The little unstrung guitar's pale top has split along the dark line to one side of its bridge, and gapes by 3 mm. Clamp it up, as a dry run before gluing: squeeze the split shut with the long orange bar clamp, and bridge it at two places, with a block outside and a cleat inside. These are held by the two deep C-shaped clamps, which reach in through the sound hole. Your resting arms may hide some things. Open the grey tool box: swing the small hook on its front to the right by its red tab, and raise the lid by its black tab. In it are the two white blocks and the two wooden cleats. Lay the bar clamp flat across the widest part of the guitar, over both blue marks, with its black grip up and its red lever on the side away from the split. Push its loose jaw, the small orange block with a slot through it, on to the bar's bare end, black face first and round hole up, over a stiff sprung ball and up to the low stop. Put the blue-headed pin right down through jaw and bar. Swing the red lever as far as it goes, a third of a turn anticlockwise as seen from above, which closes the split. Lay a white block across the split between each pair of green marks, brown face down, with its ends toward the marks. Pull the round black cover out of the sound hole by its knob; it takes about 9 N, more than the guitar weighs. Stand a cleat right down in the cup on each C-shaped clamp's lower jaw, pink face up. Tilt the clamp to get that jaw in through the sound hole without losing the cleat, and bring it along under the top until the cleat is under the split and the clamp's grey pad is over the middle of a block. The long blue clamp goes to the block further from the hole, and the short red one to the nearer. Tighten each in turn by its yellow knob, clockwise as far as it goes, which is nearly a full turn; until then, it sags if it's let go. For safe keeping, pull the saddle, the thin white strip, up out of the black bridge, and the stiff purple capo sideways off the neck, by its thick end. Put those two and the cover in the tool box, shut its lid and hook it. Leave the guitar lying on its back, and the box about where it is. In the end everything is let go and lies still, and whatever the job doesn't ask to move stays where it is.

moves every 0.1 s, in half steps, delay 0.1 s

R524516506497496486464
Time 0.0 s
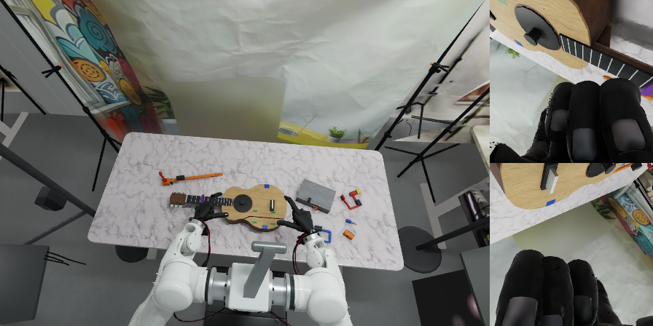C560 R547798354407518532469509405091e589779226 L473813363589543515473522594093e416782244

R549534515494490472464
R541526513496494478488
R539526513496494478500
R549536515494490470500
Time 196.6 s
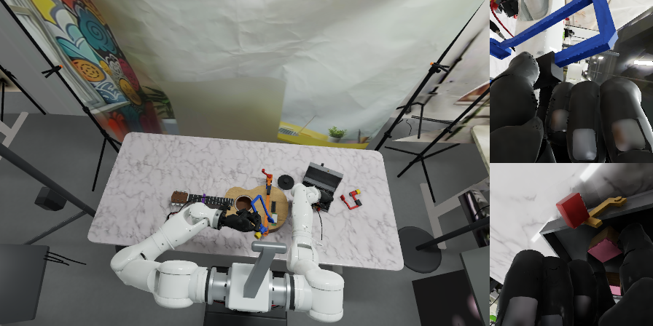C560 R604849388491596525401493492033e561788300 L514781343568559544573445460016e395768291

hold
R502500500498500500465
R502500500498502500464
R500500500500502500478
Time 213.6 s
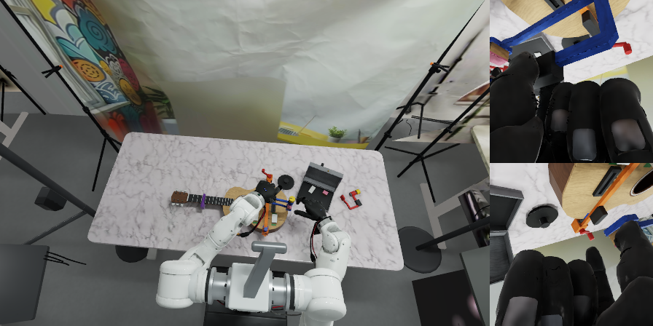C560 R565806364411539522476498403029e569794245 L536793370548586485525503597015e449794295

R518504495
R516504495
R516504495
R514502495
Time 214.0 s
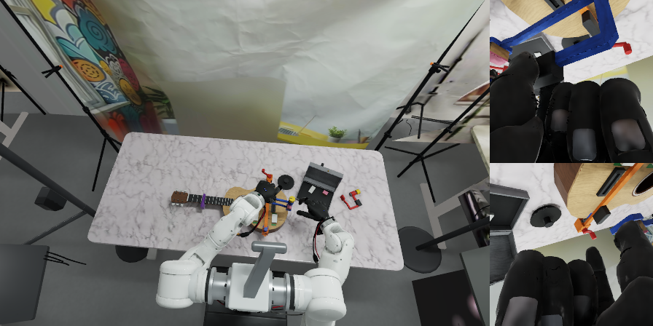C560 R568807363411539522476498403029e571794245 L536793370548586485525503597015e449794295

R508502495
R504502496
R502502498
R500502498
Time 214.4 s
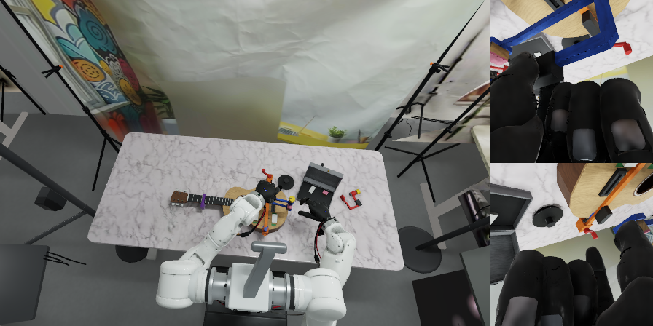C560 R569807363411539522476498403029e572794245 L536793370548586485525503597015e448794296

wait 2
L472508508502504506490
L445516516505506514490
L439518520505502514490
L443516518503502514490
L437520518503504516490
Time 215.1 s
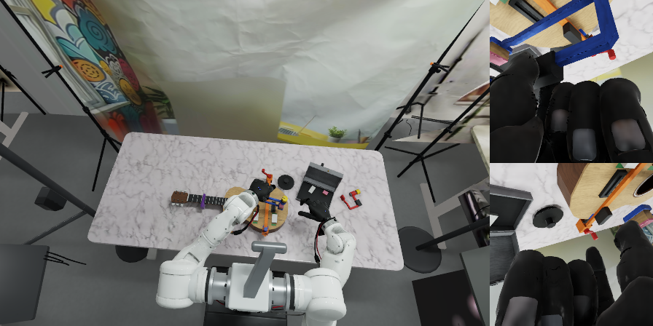C560 R569807363411539522476498403029e572794245 L526796373541590486527503596015e442793296

L441518518505504514490
L441516518505504514490
L437518518505506516490
L441518518505504514490
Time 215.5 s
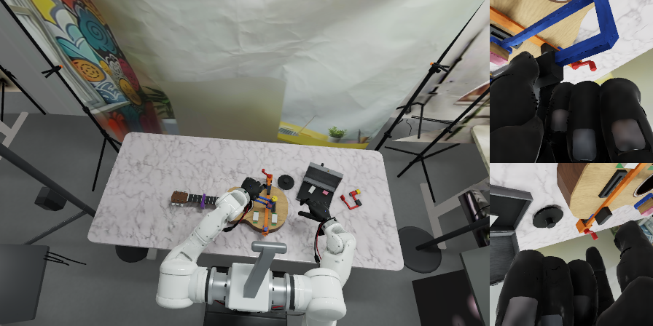C560 R569807363411539522476498403029e572794245 L516799376532594487530503595015e435791297

L441518518503504514490
L441520516503504514490
L443518518503502514490
L466512508501502508490
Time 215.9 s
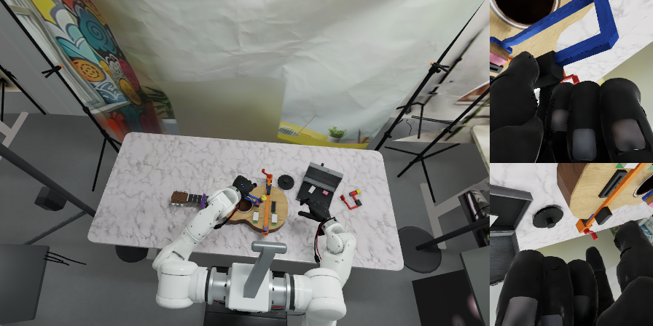C560 R569807363411539522476498403029e572794245 L503802380521597490533503594015e426789297

L472510508502502506490
L470510508503502508490
L468512506501502508490
L476512506500502506490
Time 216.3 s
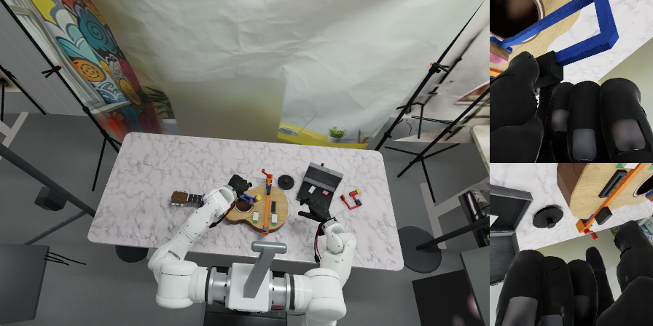C560 R569807363411539522476498403029e572794245 L497804382516598491534503594015e423787297

L480510505
L482510503500500504490
L482510503500500506490
L482510503
